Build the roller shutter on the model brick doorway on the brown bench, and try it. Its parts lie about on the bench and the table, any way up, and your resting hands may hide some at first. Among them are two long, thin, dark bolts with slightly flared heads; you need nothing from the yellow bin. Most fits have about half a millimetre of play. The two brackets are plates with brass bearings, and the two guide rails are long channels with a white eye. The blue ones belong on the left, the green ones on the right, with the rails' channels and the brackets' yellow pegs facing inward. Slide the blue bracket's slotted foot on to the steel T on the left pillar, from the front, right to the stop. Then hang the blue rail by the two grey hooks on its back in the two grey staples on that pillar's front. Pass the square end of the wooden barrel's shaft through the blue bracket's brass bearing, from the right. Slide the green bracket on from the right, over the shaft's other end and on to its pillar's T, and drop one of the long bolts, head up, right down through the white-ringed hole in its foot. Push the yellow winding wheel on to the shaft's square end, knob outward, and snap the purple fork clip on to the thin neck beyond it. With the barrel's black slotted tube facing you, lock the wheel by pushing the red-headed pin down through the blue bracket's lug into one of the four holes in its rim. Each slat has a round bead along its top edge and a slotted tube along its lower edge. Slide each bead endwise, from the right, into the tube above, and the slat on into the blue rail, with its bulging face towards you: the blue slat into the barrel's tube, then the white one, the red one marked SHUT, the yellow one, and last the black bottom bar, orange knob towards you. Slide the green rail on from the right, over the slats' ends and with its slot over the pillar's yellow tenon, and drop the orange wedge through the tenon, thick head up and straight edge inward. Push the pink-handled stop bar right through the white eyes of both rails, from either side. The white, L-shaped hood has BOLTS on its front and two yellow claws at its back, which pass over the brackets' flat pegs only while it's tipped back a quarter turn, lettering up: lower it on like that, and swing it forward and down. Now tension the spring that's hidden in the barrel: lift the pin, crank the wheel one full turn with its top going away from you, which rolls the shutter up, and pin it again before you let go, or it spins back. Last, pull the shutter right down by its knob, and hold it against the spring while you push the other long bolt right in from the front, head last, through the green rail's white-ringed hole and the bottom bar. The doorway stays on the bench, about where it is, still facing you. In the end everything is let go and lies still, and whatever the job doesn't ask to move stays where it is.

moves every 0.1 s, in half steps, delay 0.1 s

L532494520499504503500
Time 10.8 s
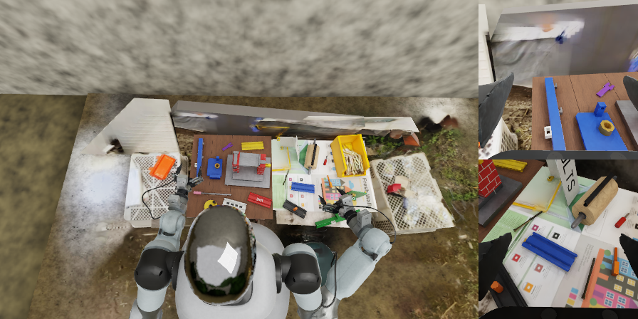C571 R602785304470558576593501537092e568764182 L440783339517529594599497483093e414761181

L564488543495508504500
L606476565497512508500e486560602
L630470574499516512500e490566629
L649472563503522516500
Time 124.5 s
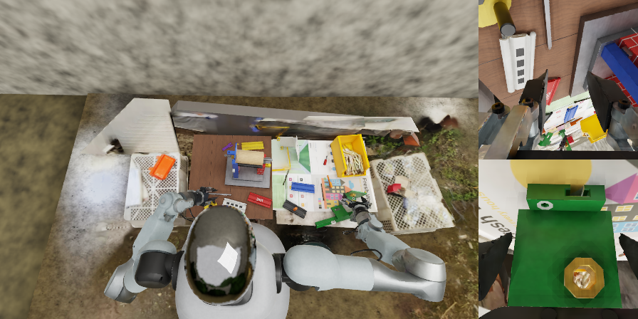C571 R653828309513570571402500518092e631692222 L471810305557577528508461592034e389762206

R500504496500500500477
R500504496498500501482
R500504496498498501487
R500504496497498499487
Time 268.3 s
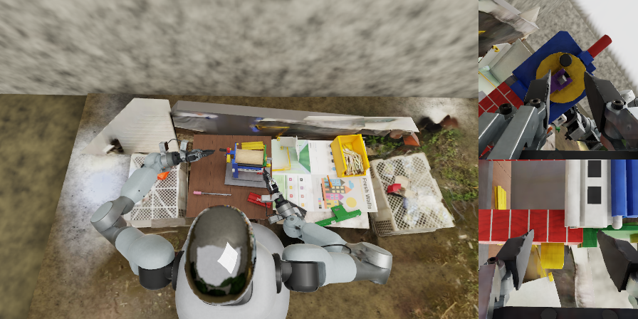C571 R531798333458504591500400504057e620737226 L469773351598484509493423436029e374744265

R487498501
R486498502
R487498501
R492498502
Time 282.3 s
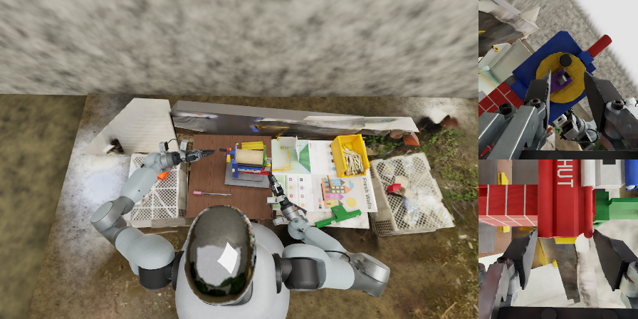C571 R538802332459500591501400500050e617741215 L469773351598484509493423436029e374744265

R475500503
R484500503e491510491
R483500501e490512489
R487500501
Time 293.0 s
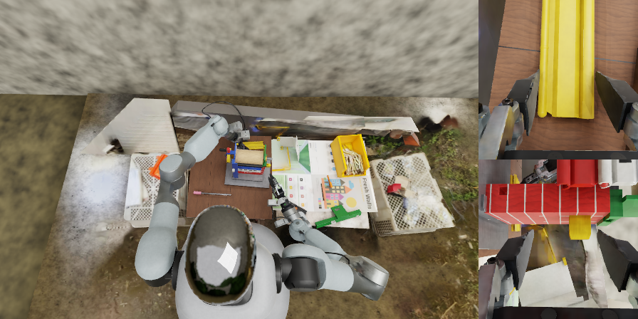C571 R539806330458502591501400503057e616742213 L513833384550587499507495400049e434734310

R486458489510490513475 L504408498494500487490
R485450487513488514491 L513380499492498477500
R484446490515488513500 L505374497487494468500
R500500500500500500500 L500500500500500500500
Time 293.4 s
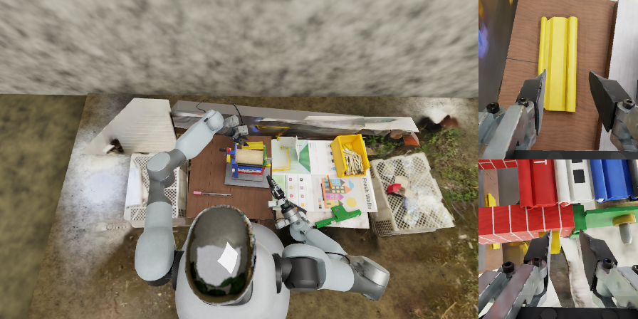C571 R535796327452489587513401495025e616741213 L512816383558581495509488401038e423730311

R500500500500500500500 L500500500500500500500
R496490495 L517478483494502492500
R496494497 L494470511499498494500
L501492506
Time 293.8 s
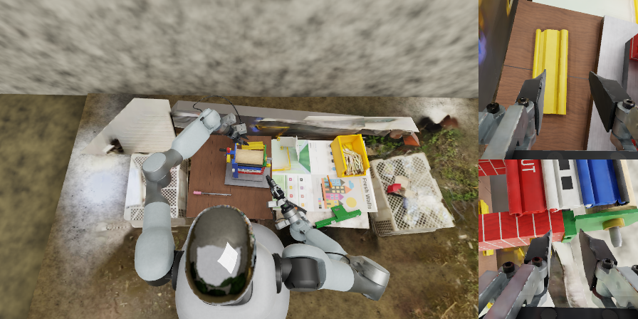C571 R535795326451487586514401494024e616741213 L512813382560580494509486401038e420729311

L504494500
L503494501
L503494501
L492520506510494489535
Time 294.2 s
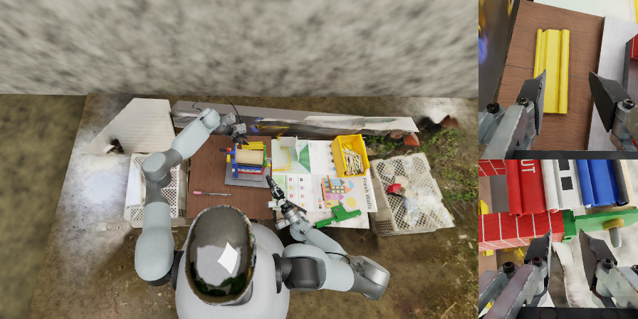C571 R535795326451487586514401493024e616741213 L512813382560580494509486401038e420729311

L479544512519490480535
L470554501513490485527
L487532500508494489510
L508502503505498491500
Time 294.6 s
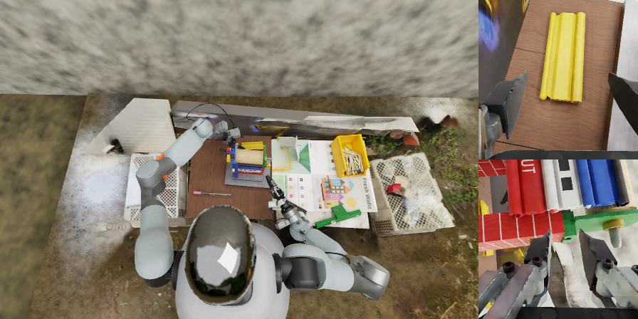C571 R535795326451487586514401493024e616741213 L507821384568574505514495401071e413736305

hold
L501496502
L499496503
L499496503
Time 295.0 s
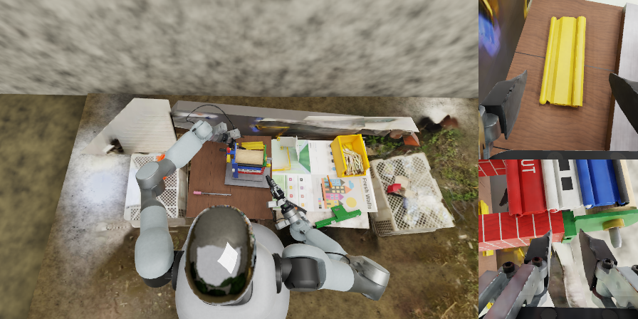C571 R535795326451487586514401493024e616741213 L508822383569572507514495401072e412738304

L504496503
L504496503
L503496501
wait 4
L520520504
L533536504
L536544501
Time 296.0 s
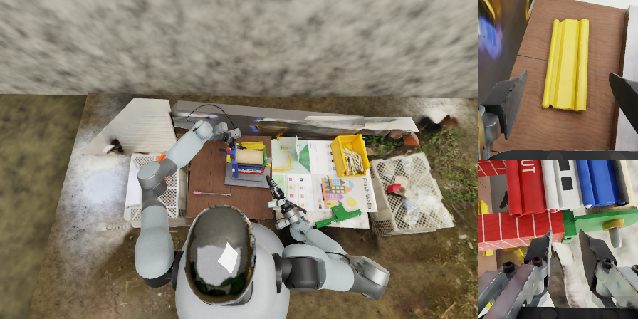C571 R535795326451487586514401493024e616741213 L509822384570571507515496401072e413738304

L520538504501500502500
L511530506
L506520504
L507518501
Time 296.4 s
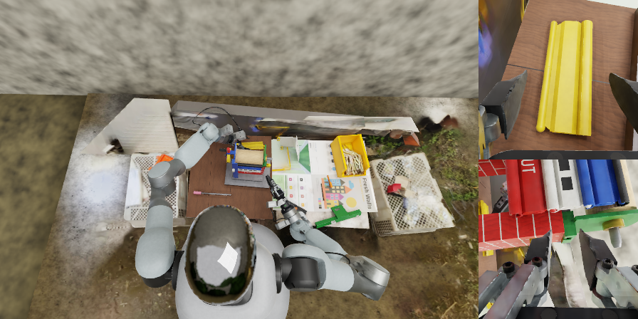C571 R535795326451487586514401493024e616741213 L516829384570571507514496401072e423741305

L508518503
L509518500
L508516498
L506516499
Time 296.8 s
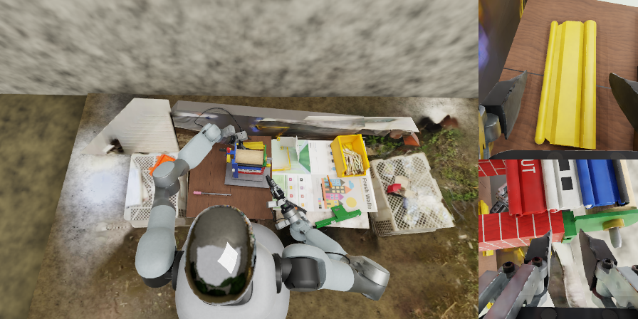C571 R535795326451487586514401493024e616741213 L518831385570571507514496401072e427741305

L509514500
L506512499
L500508500
L497506499
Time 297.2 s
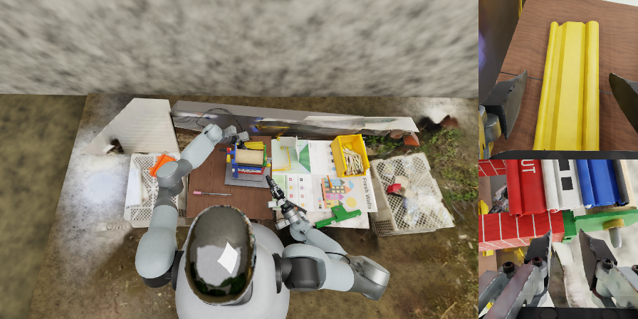C571 R535795326451487586514401493024e616741213 L520833385570571507514496401072e430742305

L499506498
L501504497
L499504498
L499504498
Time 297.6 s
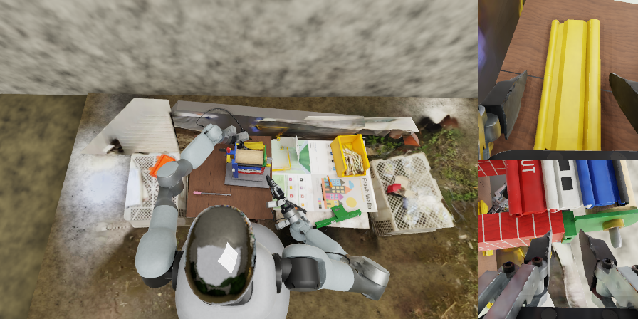C571 R535795326451487586514401493024e616741213 L519834385570571507514496401072e430742305

L499504498
L501502497
L501502497
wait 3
L499494498
L499486498
L498488501501500502465
L500492504502500499465
L502494504502500499472
